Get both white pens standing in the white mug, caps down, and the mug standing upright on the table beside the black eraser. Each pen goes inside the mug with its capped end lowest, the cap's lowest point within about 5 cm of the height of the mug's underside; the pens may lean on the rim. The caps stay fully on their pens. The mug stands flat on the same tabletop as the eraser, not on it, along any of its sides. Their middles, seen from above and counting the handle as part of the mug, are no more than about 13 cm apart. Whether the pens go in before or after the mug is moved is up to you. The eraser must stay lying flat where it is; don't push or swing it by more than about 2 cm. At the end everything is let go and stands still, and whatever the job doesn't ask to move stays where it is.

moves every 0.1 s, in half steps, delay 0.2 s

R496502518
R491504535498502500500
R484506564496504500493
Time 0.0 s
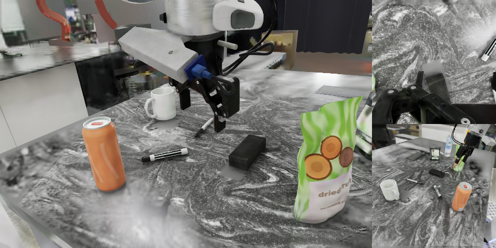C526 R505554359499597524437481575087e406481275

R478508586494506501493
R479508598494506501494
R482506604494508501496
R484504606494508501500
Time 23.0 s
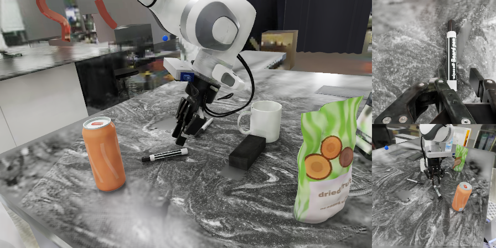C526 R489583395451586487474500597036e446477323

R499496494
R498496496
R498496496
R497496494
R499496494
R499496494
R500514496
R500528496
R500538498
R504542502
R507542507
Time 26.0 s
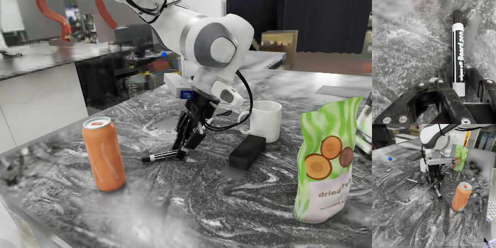C526 R489592394451586487474500597036e448478325

R502504504
R502504504
R502504504500500498464
R502504504500500498464
R502506502500500498466
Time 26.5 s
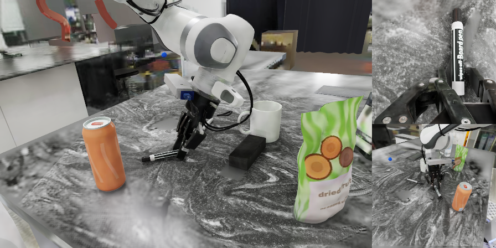C526 R489592394451586487474500597034e448478325

R500506502500500500476
R498506502500500500485
R498506502500500500485
R498506502500500500485
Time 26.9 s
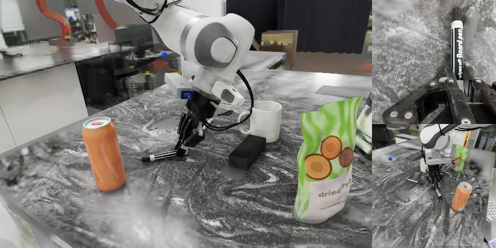C526 R489592394451587487474500597015e447478324

R498506502
R498506502
R498506502
R498506502
R504490504500498498490
R509474505
R529446511505496485490
R550418517510494475490
R572396519515490464490
R586384516516488456490
R592384513517486450490
R596388513517486448490
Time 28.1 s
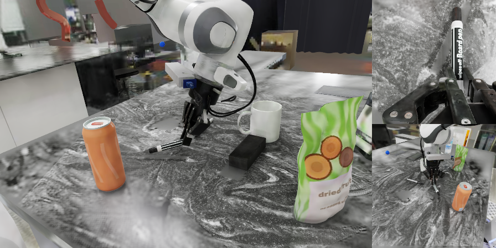C526 R497583399463593493472496596015e445477321

R594396513517486450490
R596400513515486450490
R598406513515486450490
R598410515515486450490
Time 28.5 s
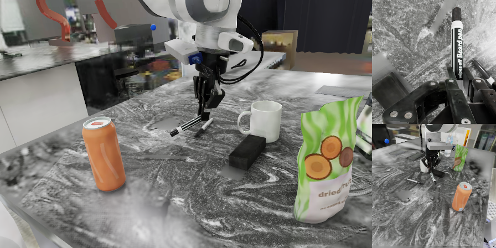C526 R511568404487599503465492593015e439475316

R602412518515486450490
R606412518515486450490
R604422516514488453490
R600430513512488457490
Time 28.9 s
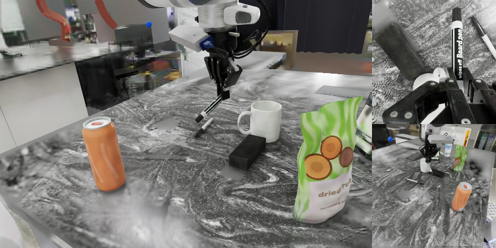C526 R525557409511598514457492590015e437474313

R587442510509490463490
R585446510509490465490
R585452510509492465490
R583458510509492467490
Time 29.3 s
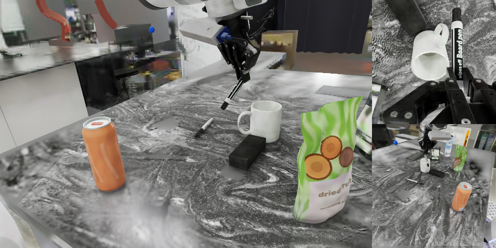C526 R538549413528593523451493587015e437474312

R562472502504494476490
R554480501502494478490
R550482501502494478490
R548482501502494476490
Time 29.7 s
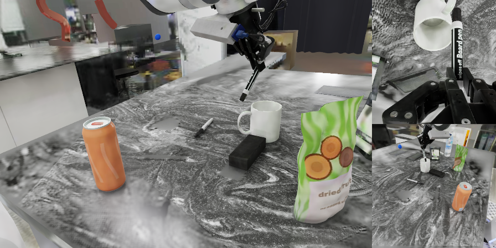C526 R547544416538587530448494585015e438474313

R544484498502494478490
R538486496500496482490
R532486495500496484490
R530490495498496484490
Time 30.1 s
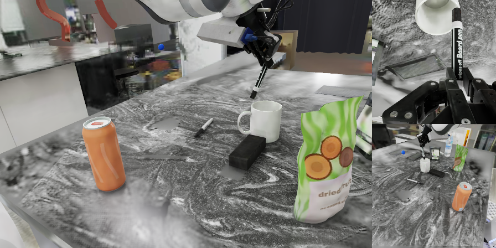C526 R553543418545583534446496584015e439474314

R530492495498496484490
R529496493500496484490
R526496494501498486490
R519496490499498490490
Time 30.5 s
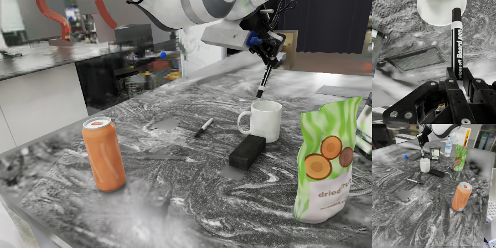C526 R556543419549579536444497583015e440474314

R515492491497498492490
R511490491495498494490
R511488491495498494490
R511490489495500494490
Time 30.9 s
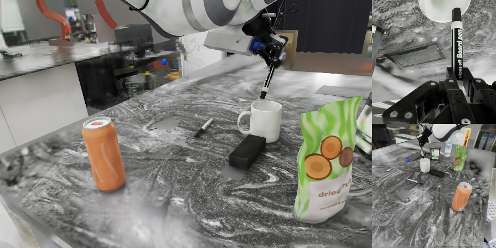C526 R557544419551578537444497583015e441475315

R511490489495500494490
R511490489495500494490
R511490489495500494490
R511490489495500494490
R507490493
R506490495
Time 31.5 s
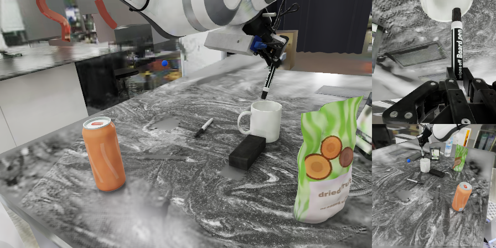C526 R558544419552577537444499583015e441475315

R506490495
R506490495
R506490495
R506490495
R506490495
R504490498
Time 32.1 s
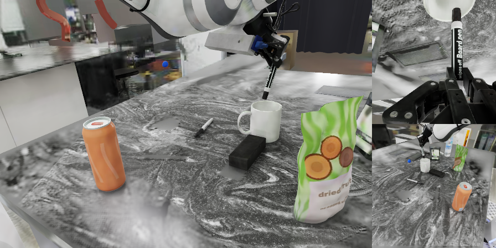C526 R558544418552577536443500582015e441475315

R502490500
R498490502
R498492502
R498492502
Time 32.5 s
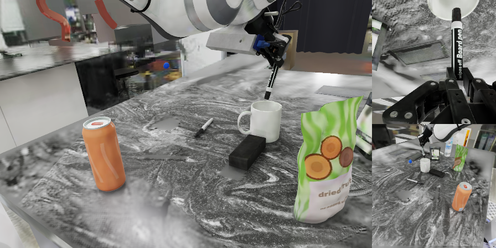C526 R559543418553577536443501582015e441475315

R498492500
R498492500
R498492500
R498492500
R492522499
R487552495
R487556495
R483576494
R483580494
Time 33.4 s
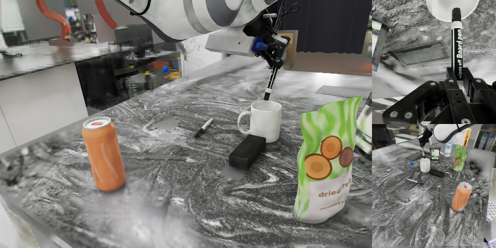C526 R558546417553577535444501583015e441475315

R483582494
R485572493
R489562495
R491550495
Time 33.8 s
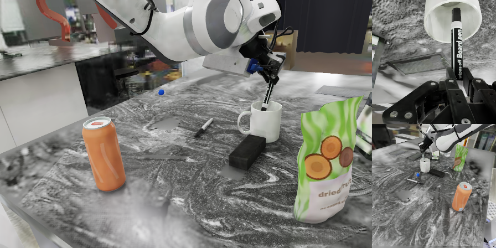C526 R555557417553577535444501583015e442475316

R493542495
R493536495
R495532494
R496530496
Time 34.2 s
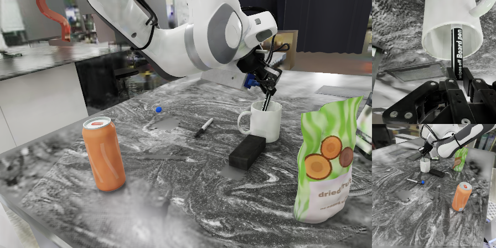C526 R554563416553577535444501583015e444475317

R496528496
R498528496
R497524494
R499520494
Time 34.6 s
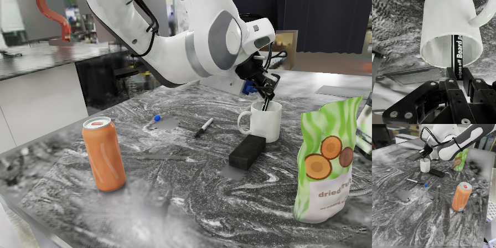C526 R553566416553577535444501583015e444476317

R501514494
R502512496
R502510496
R502510496
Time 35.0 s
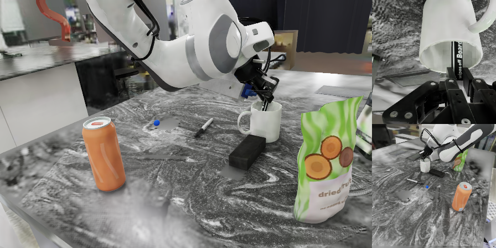C526 R553567416553577535444501583015e445476318

R502510496
R502510496
R502510496
R500508498
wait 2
R498498504
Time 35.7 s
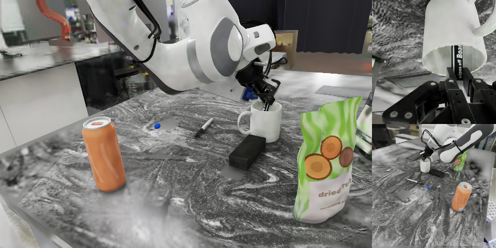C526 R554568415553577535444500583015e445476318

R498498502
R498498502
R498498502
R498498502
R498498502
R498498502
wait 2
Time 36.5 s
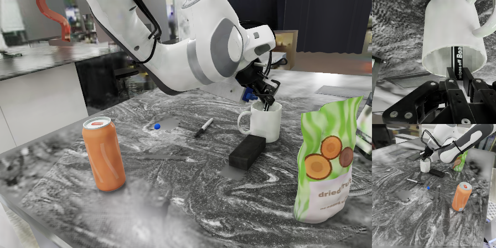C526 R554568415553577536444500583015e445476318

hold
hold
R500498500500500500515
R500498500500500500515
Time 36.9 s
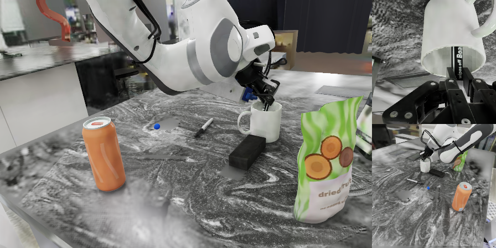C526 R553568415553577536444500583015e445476318

R500498500500500500515
R500498500500500500508
hold
hold
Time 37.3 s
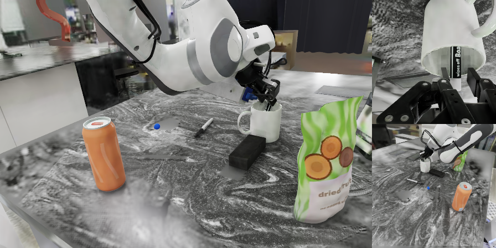C526 R553568415553577536444500583030e445476318

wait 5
R492484501
R484470500
R464460505493496509500
R446456507485492515500
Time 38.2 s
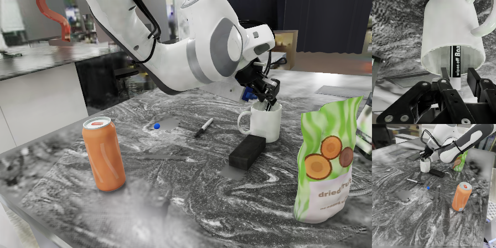C526 R553567416553576536443500582030e444476317

R431472519474486525500
R424486529467480529500
R423504539463478532500
R426518547461476534500
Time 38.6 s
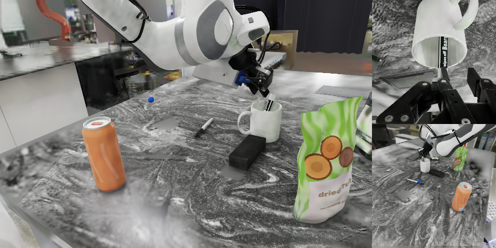C526 R545562418545584532440502580030e441475316

R430528551461476534500
R437534556461476534500
R443542558463476536500
R445546559463476536500
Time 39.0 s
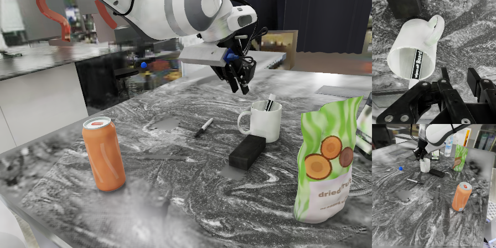C526 R533563423529594519432506573030e441476320

R449550557463476538505
R451552557461476538505
R455556554463476538505
R461556552465478535500
